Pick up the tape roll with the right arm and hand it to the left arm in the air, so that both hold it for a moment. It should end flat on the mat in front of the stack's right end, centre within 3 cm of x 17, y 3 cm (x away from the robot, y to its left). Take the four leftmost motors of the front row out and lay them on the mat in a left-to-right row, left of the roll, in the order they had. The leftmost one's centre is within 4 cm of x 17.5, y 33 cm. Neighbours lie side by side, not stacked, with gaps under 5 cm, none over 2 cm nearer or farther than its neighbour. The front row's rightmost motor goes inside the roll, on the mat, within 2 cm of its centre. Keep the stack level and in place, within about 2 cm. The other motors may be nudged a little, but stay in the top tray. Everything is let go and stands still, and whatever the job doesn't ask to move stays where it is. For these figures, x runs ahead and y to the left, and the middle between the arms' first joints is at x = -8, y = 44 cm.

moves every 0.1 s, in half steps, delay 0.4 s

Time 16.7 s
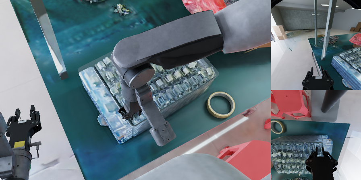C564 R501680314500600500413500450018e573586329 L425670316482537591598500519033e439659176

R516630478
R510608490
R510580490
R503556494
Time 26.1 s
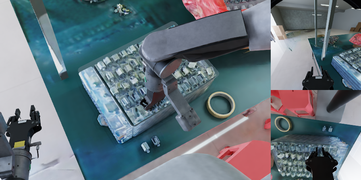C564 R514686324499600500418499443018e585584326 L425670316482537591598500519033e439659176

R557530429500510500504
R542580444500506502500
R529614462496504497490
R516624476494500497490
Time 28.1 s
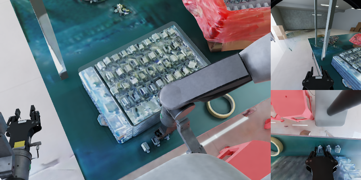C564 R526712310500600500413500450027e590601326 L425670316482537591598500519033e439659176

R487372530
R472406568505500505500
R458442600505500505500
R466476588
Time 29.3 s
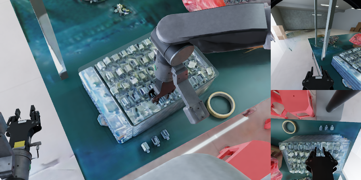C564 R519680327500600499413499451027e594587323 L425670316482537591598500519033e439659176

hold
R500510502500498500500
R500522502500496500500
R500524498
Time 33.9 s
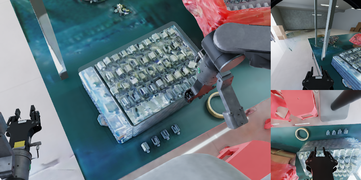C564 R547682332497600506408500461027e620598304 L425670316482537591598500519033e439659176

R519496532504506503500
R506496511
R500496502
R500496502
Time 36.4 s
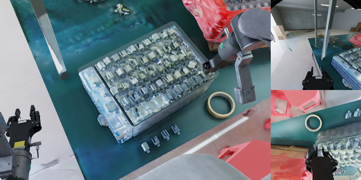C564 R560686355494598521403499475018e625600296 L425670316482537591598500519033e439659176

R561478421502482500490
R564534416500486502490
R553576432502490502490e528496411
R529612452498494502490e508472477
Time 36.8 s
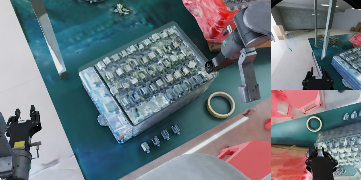C564 R562681352495598519404500473018e627601293 L425670316482537591598500519033e439659176

R517632471494498497490
R507610483492500497490
R504580487494500497490
R503556496
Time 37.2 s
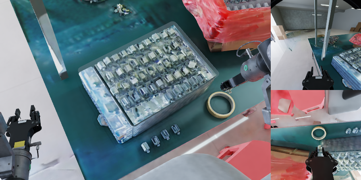C564 R573692339491597522407500463018e634605277 L425670316482537591598500519033e439659176

R505546493
R505526497
R505510497e496492511
hold
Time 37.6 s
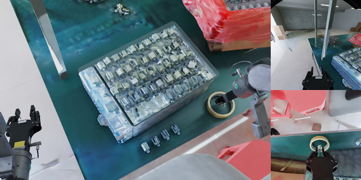C564 R573710338492598520407500463018e632602283 L425670316482537591598500519033e439659176

R502504498498500500504
R502504498
R502504498500500500490
hold
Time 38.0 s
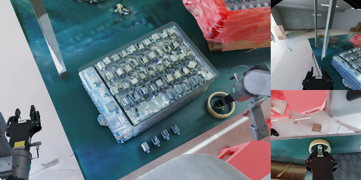C564 R574713337492598520407500462018e631601286 L425670316482537591598500519033e439659176

R502502498500500500504
hold
R502502498498500500490
R502504498
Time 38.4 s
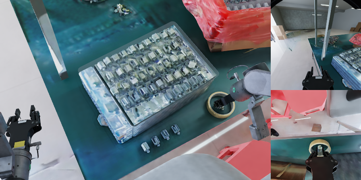C564 R574713337492598519407500462018e631601286 L425670316482537591598500519033e439659176

R502504498500500500504
hold
R502502498500500500514
R502502498500500500511
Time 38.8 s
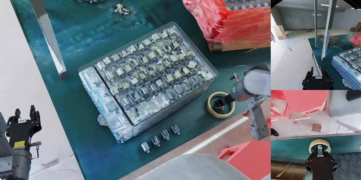C564 R574713337492598519407500462018e631601286 L425670316482537591598500519033e439659176

R502482498498500500507
R502462500
R495428507
R495404507
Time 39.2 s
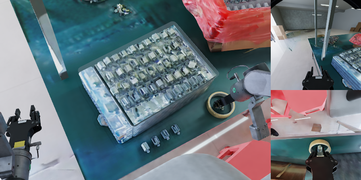C564 R574713337491598519408499462024e631601286 L425670316482537591598500519033e439659176

R494416509
R494438509e506486479
R497468506e501484494
R502492500
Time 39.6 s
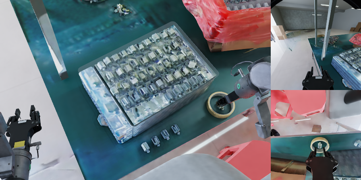C564 R575701336493598517408499462028e633601280 L425670316482537591598500519033e439659176

hold
hold
hold
hold
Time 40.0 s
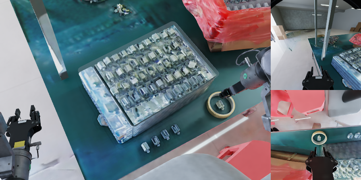C564 R574693337492598519407499462028e634600276 L425670316482537591598500519033e439659176

hold
hold
hold
hold
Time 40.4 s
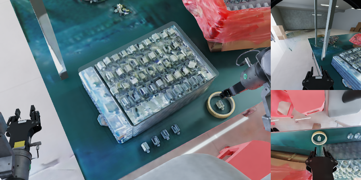C564 R574693337492598519407499462028e634600276 L425670316482537591598500519033e439659176

hold
hold
hold
hold
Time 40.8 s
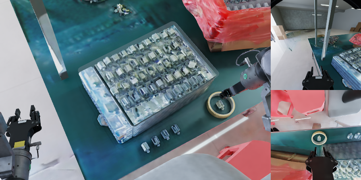C564 R574693337492598519407499462028e634600276 L425670316482537591598500519033e439659176

hold
hold
hold
hold
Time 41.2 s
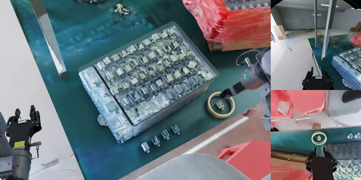C564 R574693337492598519407499462028e634600276 L425670316482537591598500519033e439659176

done
